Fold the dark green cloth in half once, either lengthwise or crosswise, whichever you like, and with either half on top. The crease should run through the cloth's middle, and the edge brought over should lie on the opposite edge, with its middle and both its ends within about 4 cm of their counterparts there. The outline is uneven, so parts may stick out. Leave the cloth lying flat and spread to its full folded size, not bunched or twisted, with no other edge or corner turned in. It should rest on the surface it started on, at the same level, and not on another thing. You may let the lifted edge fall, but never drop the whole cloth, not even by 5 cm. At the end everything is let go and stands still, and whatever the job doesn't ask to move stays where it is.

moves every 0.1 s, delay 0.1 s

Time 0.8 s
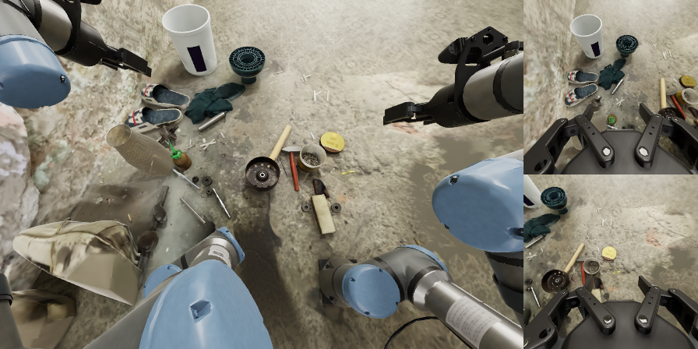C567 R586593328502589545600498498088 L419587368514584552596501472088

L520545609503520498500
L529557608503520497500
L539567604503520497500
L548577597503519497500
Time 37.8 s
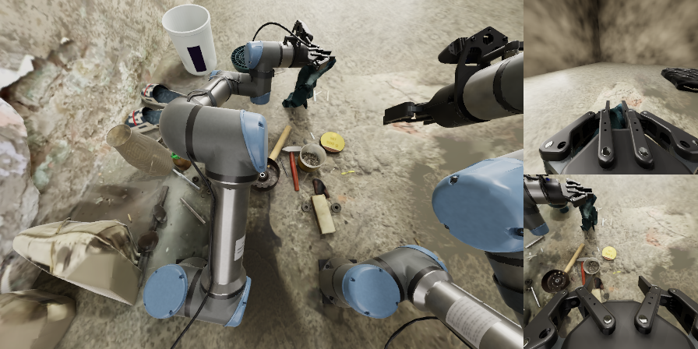C567 R586593328502589545600498498088 L565618425593521530530500405025

L503497499
L503497499
L503497499500499500490
L502496499
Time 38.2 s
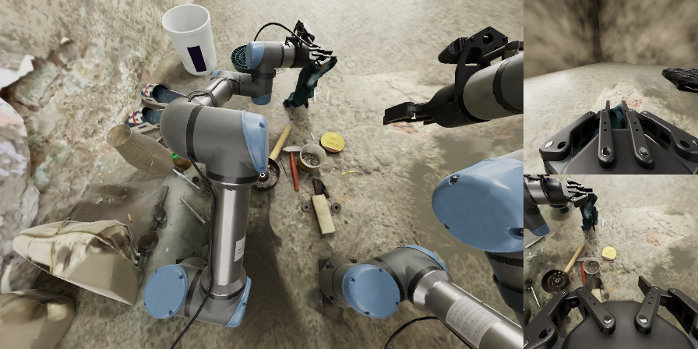C567 R586593328502589545600498498088 L566618425593521530531500405025

L502496498
L502496498
L502497498
L503497499500499499490
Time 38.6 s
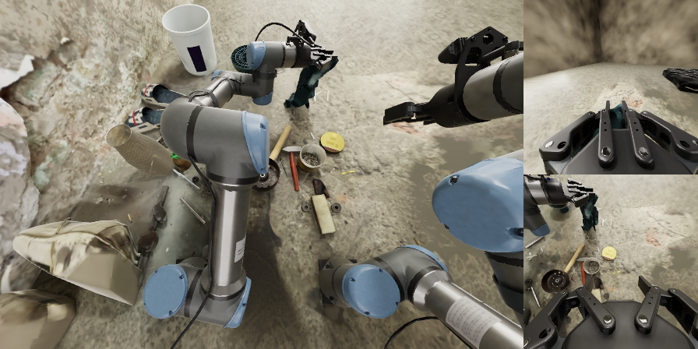C567 R586593328502589545600498498088 L567617424593521531532500405025

L502497499
L502497499
hold
hold
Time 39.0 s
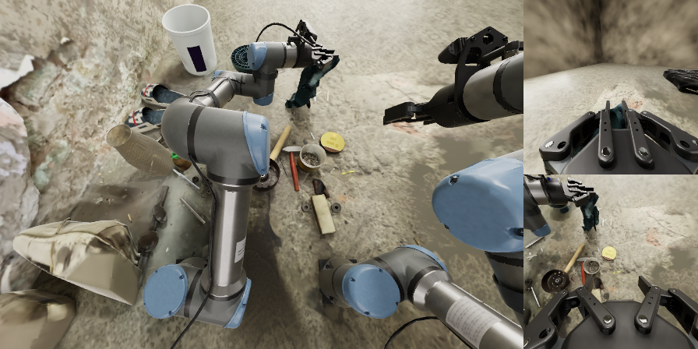C567 R586593328502589545600498498088 L568617424593520532532500405025

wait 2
L504492502496502500490
L509484505493504501490
L504479506489506501490
L495481506488507501490
L485488504491506500490
